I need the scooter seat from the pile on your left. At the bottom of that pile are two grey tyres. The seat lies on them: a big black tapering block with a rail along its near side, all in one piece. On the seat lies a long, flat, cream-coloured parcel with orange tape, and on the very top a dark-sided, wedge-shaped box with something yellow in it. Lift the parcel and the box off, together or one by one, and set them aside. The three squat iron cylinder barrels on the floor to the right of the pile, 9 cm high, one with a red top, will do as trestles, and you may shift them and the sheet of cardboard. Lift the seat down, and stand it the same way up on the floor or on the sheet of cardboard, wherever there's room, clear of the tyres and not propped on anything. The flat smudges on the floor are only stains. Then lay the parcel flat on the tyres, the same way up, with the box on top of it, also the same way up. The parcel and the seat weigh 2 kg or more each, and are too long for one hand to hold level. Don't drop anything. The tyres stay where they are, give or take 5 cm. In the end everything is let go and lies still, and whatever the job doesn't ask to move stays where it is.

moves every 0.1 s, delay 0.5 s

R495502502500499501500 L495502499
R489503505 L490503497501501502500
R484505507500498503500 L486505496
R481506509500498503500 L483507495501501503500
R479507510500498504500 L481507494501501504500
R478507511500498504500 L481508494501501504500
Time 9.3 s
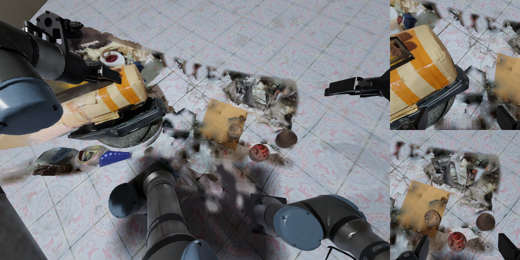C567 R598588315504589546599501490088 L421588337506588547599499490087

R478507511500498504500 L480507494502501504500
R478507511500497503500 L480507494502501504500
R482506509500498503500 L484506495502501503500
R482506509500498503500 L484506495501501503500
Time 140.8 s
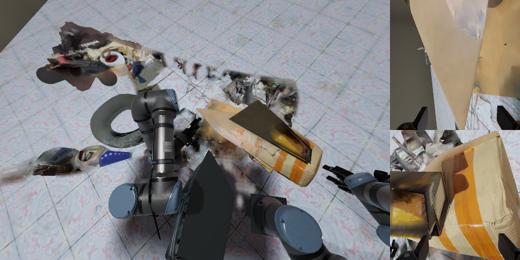C567 R649691272464572560553568450088 L495719361557529577480596479088

R518517496507498505500 L501499504501495499500
R518517496507498505500 L501499504501495499500
R517518497508498505500 L501500503501494499500
R516518497508497505500 L501500503501494499500
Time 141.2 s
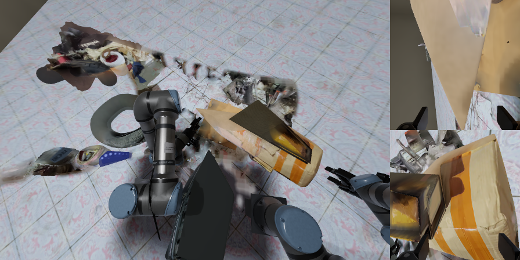C567 R654694271461567563552572454088 L495719362555528579482596478088

R515519498509497505500 L501500503501494499500
R514520498509497505500 L502500503501494499500
R514520499509498505500 L502500503501494499500
R514520499509498505500 L502500503501494499500
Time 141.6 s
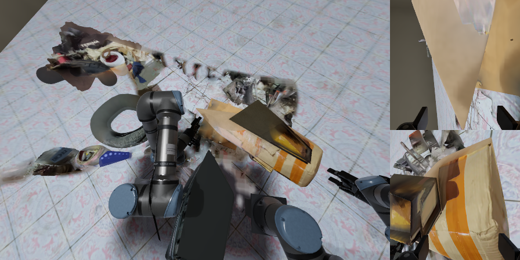C567 R657697271458563566550576459088 L495719362552527581483596478088

R513519499508498505500 L502500503501494499500
R511520500508498505500 L502500502501494499500
R508519501508498505500 L503500502501494499500
R506519502508498505500 L503500501502494499500
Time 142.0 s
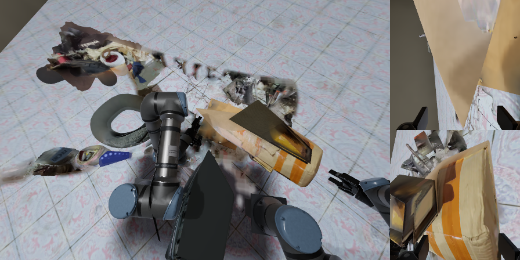C567 R662702270454556569548581467088 L495719363547526584486597478088

R505518502507498505500 L504500501502495499500
R504517502507498505500 L503501501502495499500
R503516502506498504500 L503501501501496499500
R503514502506499504500 L503501501501496499500
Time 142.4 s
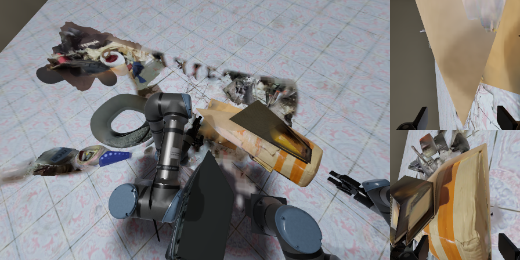C567 R665706270450549572545585473088 L496719364543525587487597478088

R502513502505499504500 L503501500501496499500
R502512501504499503500 L502501500501496499500
R502511501504499503500 L502501500501497499500
R502509501503499502500
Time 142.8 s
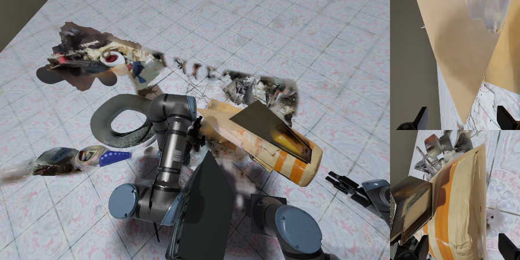C567 R666710271447542574542588479088 L497719365540523589489597479088

R501508501503499502500 L502500500500498499500
R500508502503499502500
R499507502503500502500 L502500500500498499500
R499507502503500502500
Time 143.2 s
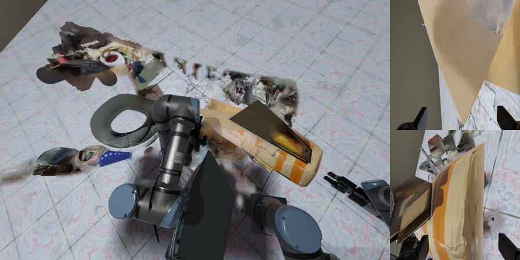C567 R666713271445538574540590483088 L497719365537522590490597480088

R499506501502500502500
R499506501 L501500501501498500500
R499506501502500502500
R499506501 L501500500
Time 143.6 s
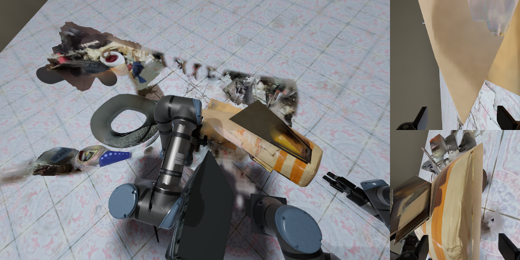C567 R667715271444536575539591485088 L498719365536522591491598480088

R499505501 L501501500
R499505501502499502500
R499505501 L501501500500499500500
R499505501
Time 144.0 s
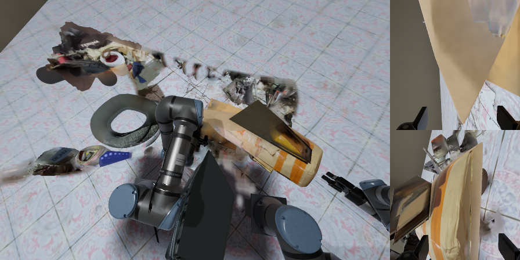C567 R667716272444533575537592487088 L498719365534521591492598480088

R499505501502499501500 L501500500
R499505502 L501500500500499499500
R499505502502500501500
R499504502
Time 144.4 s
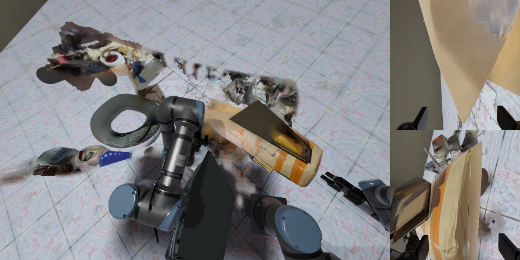C567 R666717272443532576536593489088 L498720365533521592492598481088

R499504501
R499503501
R499502500
hold
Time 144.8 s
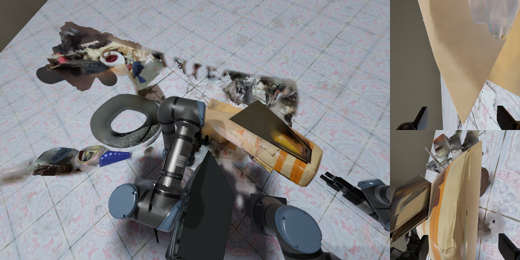C567 R666718272442530576536593490088 L499720365533521592493598481088

hold
hold
hold
hold
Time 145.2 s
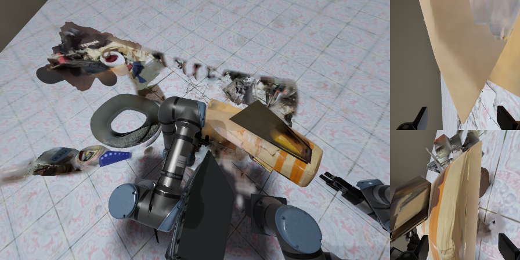C567 R666719272442529576535593491088 L499720365533520592493598481088

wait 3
R497501505 L502501505
R494503510 L504503511
R490505514 L506504516
R487506517 L507504520
R486506518 L508503522
R485506519 L508503523
R485506520 L508503524
R485507520 L508503524
R487506516 L507502520
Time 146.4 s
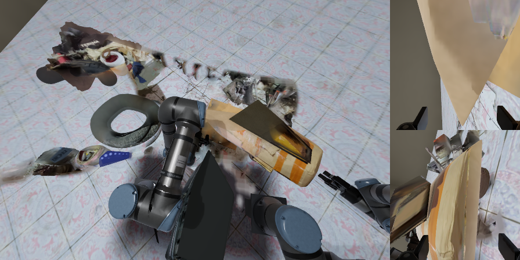C567 R665719275442529576535593491088 L499721367533521592493598480088

R487506516 L507502519
R487505516 L507502520
R486506517 L508502521
R486506518 L508502522
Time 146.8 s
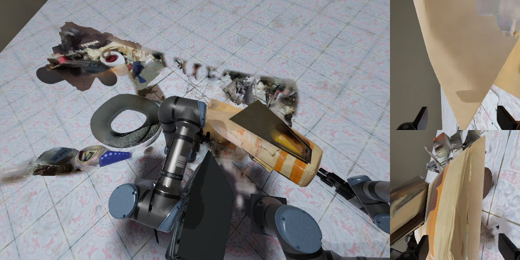C567 R661721279442529576535593491088 L501722373533521592493598480088

R485506519499499501500 L508502523
R487505517 L507502521
R490504513499500501460 L505501516500499500460
R493503508499500500460 L504500510500499500460
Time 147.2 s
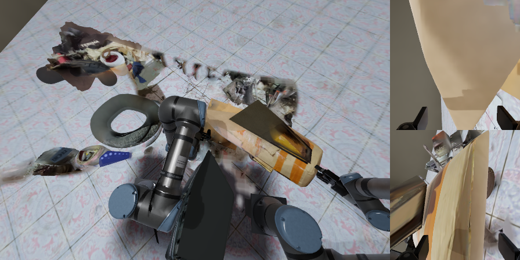C567 R659722283442529576535593491088 L503723377533521592493598480088

R495502505500500500460 L502499506500499500460
R497501502 L502498503
R497500501500500500460 L501498502500500500460
R499499501500500500460 L502497502501500500460
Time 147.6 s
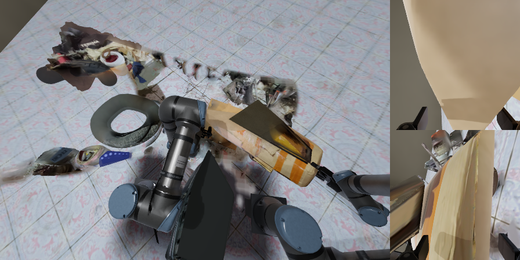C567 R655724287442529576535593490088 L504724382533521592493598480088

R499499501500500500460 L502497501501500500460
R500499501500500500460 L502497501501500500460
L502497500501501500460
L502498500
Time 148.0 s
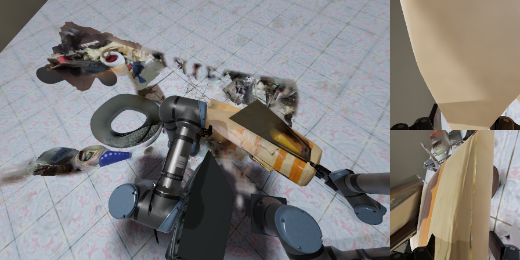C567 R655724288442530576534593490068 L504724383532521592493598480059

L502498500
L502498500
L501498500
R500493500 L501492499
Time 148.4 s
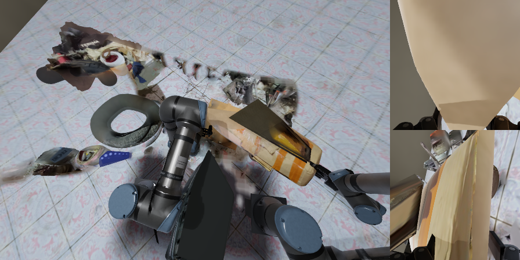C567 R654724288442530576535593490068 L504724384531521593493598480055

R500487500 L501486499
R500481500 L501480499
R500477501 L501476499
R500475501 L501475499
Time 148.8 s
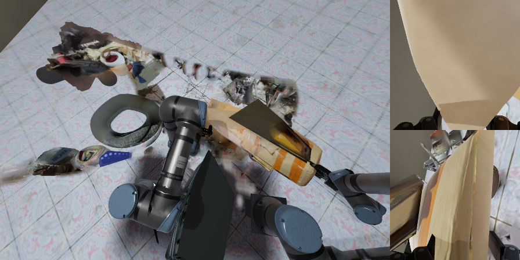C567 R654724288442530576535593490068 L505724384532521592493598480054

R500475501 L501474500
R500474500 L501474500
R500474500 L502474500
R500478500 L502479499
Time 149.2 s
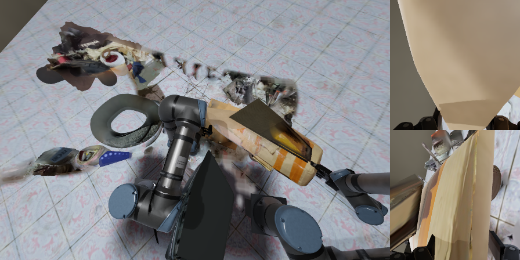C567 R654721288442530576534593490068 L504721384532521592493598481054

R500479500 L501479499
R500479500 L501480499
R500484500 L501484499
R500488500 L501488499
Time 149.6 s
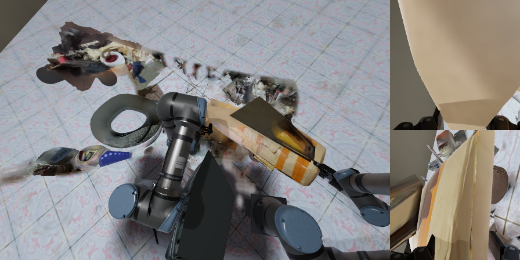C567 R654716288442530576534593490068 L504715384532521592493598481054

R500493500 L501493499
R500496500 L501496499
R500497500 L501497499
R500498500 L501498499
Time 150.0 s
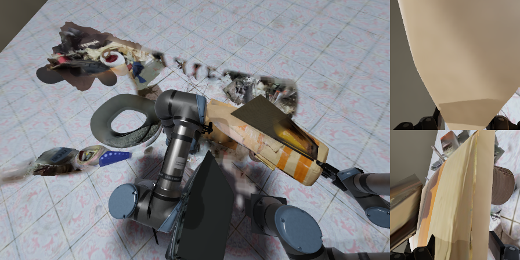C567 R654711288442530576534593490068 L504710384532521592493598481054

R500498500 L501498499
L501499499
L502499499
L502499499
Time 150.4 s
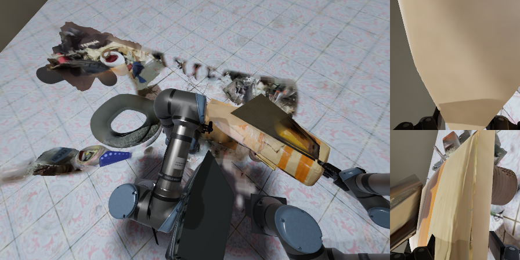C567 R654710288442530576534593490068 L504709384532521593493598481054

L502499499
L502499499
L501499499
L502499499
L502499499
R496496502 L496497499500500500490
R492494503500499500490 L490495498
R488491505 L485493497500499499490
R485490506500498500490 L481491496
R484489506 L480490496500498499490
R483489507500498500490 L479489496
R483488507 L478489496
R483488507500498500490 L478489496
R487490505 L483491496500499500490
R487490505500498500490 L483491496
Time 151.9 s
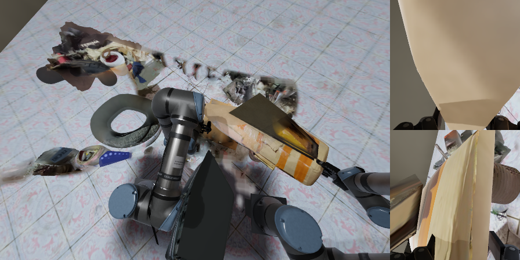C567 R652708289441530575535593490068 L501708383531521593493598480054

R486490506 L483491496
R485490506500498499490 L481491496500499500490
R484489507 L480491496
R484489507500498499490 L479490495500498500490
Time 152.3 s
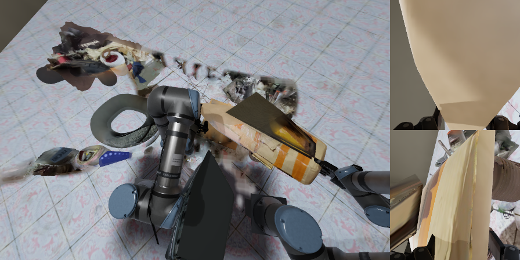C567 R647705291440530574535593490068 L495706383529521593494598480054

R484489507 L479490495
R484488507500497500490 L478490495
R483488507 L478490495500498500490
R487490506 L483492496
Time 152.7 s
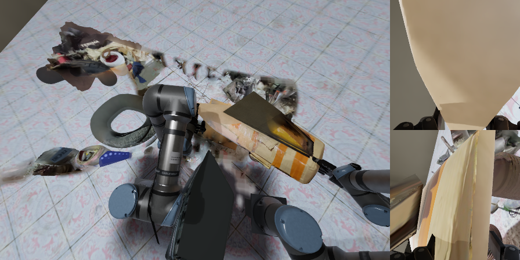C567 R644703292439530574535593491068 L490704382528521593494598479054

R486490506 L483492496
R486490506500498499490 L482492496
R484489506 L481491496500499499490
R483489507 L480490496
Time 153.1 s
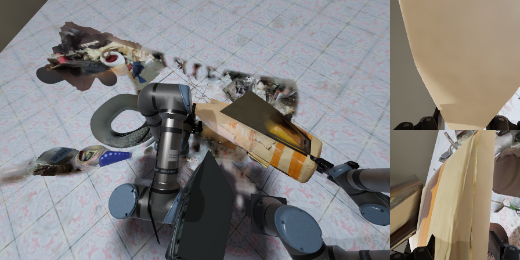C567 R640701293438530573535593491068 L486702381527522594494598479054

R483488507500498499490 L479490496
R483488507 L479490496500499500490
R483488507 L478490496
R483488507500498500490 L478490496500498500490
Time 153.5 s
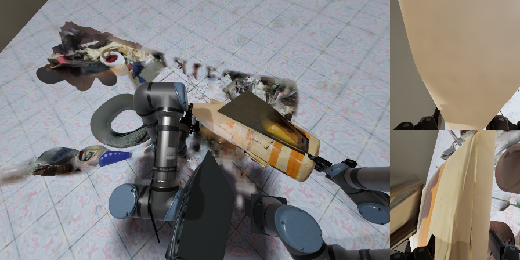C567 R637699294437530572535593491068 L481700380525522594495598479054

R486490506 L483491496
R486490506 L483491497
R485490506 L482491497
R483489507500498500490 L480491498
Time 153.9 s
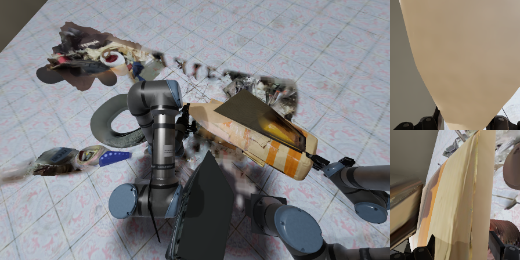C567 R633697296436531571536593492068 L476699379524522594495598478054

R482488507 L479491498500499500490
R481488507 L478490498
R481488507 L478490498
R481488507500498499490 L478490498
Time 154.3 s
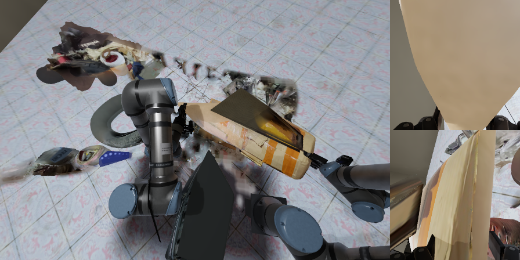C567 R628694297435531570536593492068 L470696379523522595496597478054

R481487508 L478490497500499500490
R485489506 L483492498
R485490507 L483492498
R485490506 L482492499
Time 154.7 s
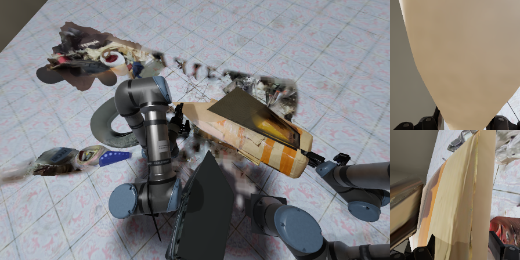C567 R624692299434531569536593492068 L465695378522523595496597478054

R483490507500499500490 L481491499500499500490
R482489507 L479491499
R481489508500498500490 L478490499
R480488508 L478491499
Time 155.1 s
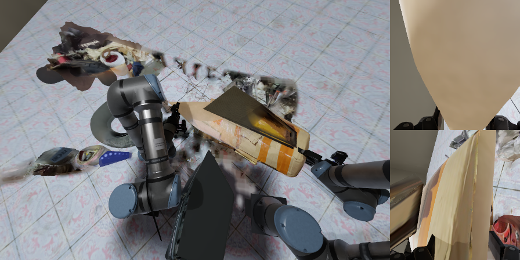C567 R619690300434532568536593492068 L459693378521523595496597477054

R480488508 L477491499500499500490
R480488508 L477491499
R484490506 L482492499
R484491506500499500490 L482492499
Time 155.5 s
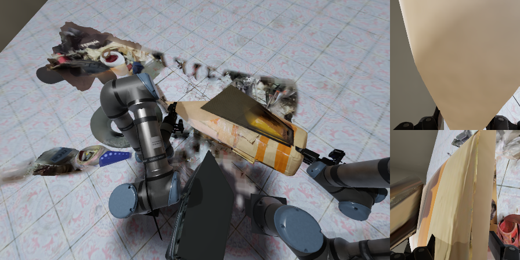C567 R615688302433532567537593492068 L455691378520523595497597477054

R483492506 L482493500500499500490
R482492507 L480493500
R481492508500498500490 L479492500
R480492508 L478492500499499500490
